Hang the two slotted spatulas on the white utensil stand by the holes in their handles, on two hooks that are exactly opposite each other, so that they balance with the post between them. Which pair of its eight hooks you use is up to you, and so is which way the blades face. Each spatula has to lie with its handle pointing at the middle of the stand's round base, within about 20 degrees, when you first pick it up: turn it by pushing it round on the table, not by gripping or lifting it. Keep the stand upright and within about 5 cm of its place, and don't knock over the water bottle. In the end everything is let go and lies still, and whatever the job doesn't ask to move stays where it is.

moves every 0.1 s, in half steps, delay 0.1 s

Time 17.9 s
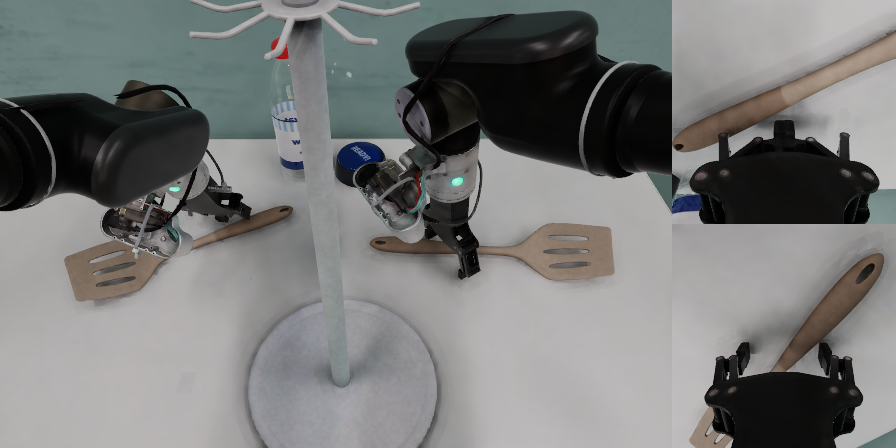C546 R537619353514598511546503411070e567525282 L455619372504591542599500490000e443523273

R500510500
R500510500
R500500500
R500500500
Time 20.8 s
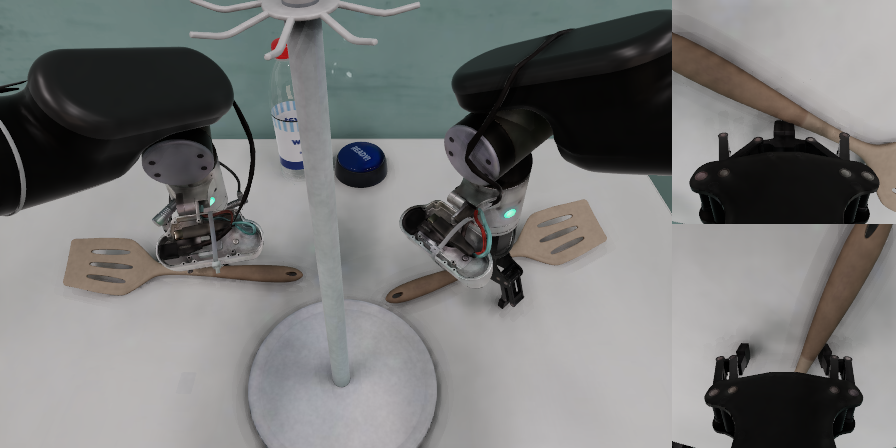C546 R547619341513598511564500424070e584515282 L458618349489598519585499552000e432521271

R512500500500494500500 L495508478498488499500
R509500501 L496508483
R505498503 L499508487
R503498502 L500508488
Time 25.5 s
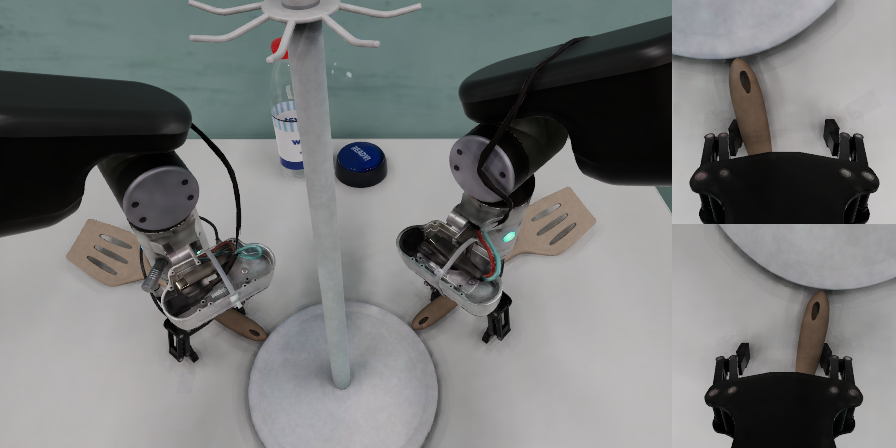C546 R538620329502600501570500428070e588512281 L461620323499600501562500579069e421515267

hold
L507486511500494500500
L516476524502486501500
L529472537502482501500
L537474540502482501500
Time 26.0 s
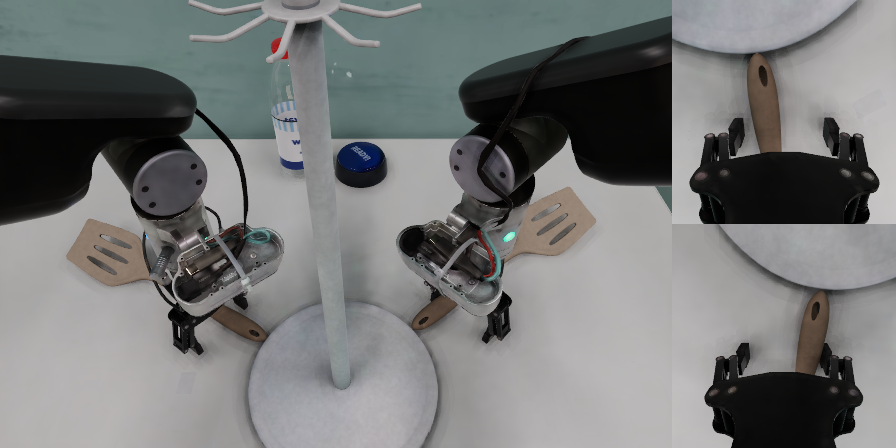C546 R538620329502600501570500428070e588512281 L464617326498600501555500583069e424514268

L534484540502488501500
L528494539
L517506530
L511514521e535502512
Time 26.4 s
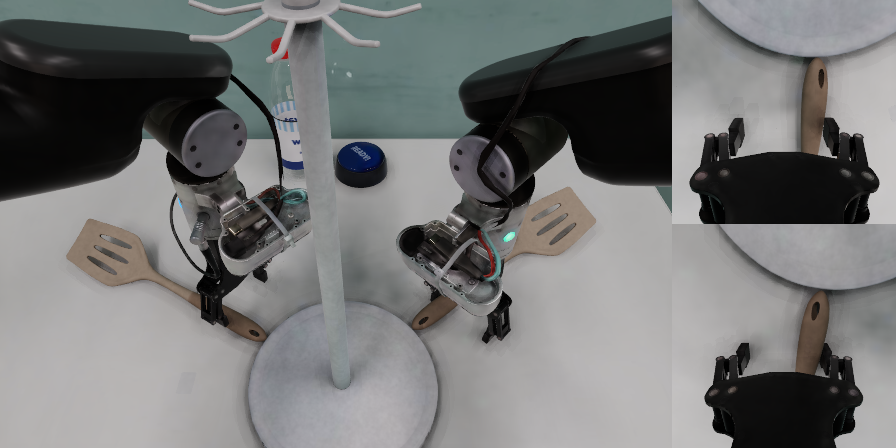C546 R538620329502600501570500428070e588512281 L469616334498600502551500586069e433515272

L511510516e533498511
L507506519
L509504520
L511502521
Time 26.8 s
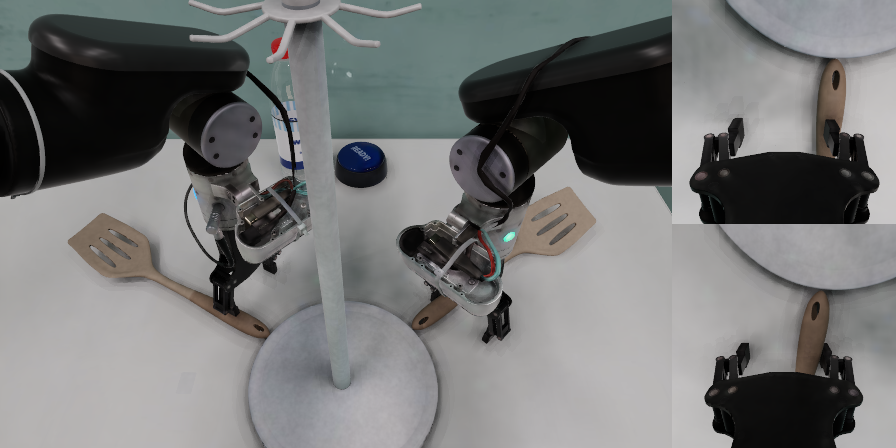C546 R538620329502600501570500428070e588512281 L471616338497600502551500586069e437516273

L507492511
L503482499
R492498505503504502500 L488484478
R486498508505506503500 L480494464
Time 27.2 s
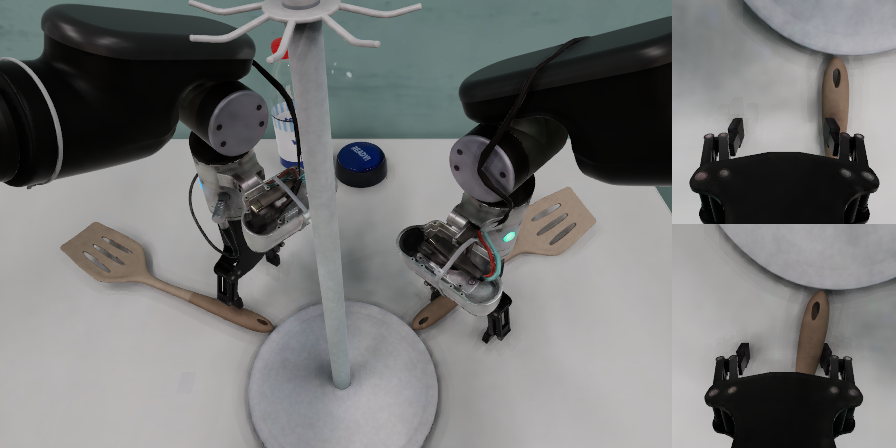C546 R538620329502600502569501427070e588512281 L471614338497600502551500586069e438515273

R485496505505504503500 L484500469e471474494
R485496502503504502500 L492506476e483480497
R485496502503506502500 L487510480
R485496505505504503500 L485512479
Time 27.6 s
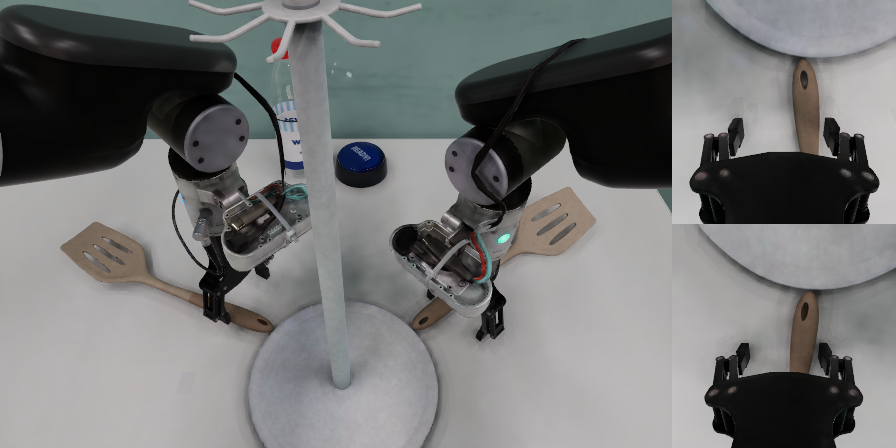C546 R536619330500600506565504424070e588512281 L468615331497600502551500586069e431511272

R486498503 L492510483
R490498501502502501500 L493506489
R488498504503504502500 L497510493
R485498502505504503500 L496512495
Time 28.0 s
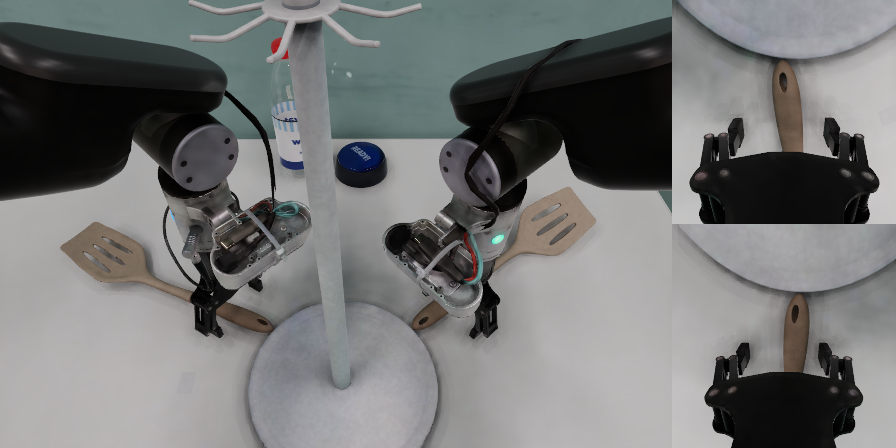C546 R535619331500600508564506423070e587512281 L467617330497600502551500586069e429511271

R485498502503504502500 L496516495
R485496502503504502500 L498516496
R489498503 L498510496
R491500499 L498504499
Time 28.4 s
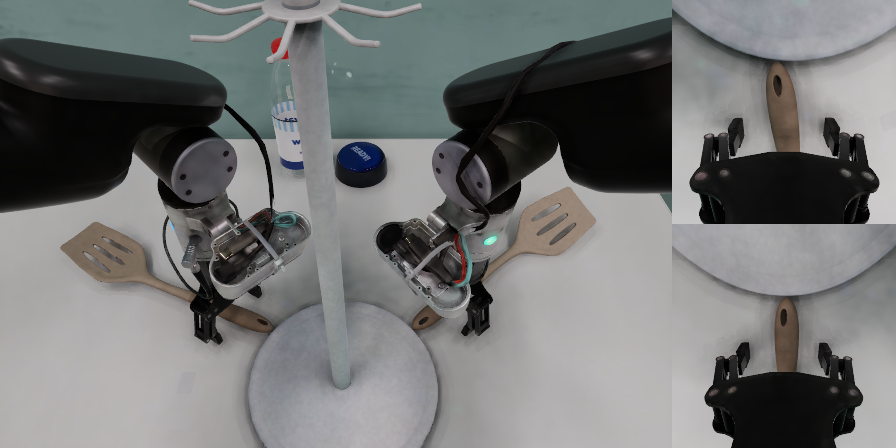C546 R533618332499599510562509422070e587512281 L466619329497600501551500586069e429512271

R494500499
R496500500
R496500500
R496500500
R496500500
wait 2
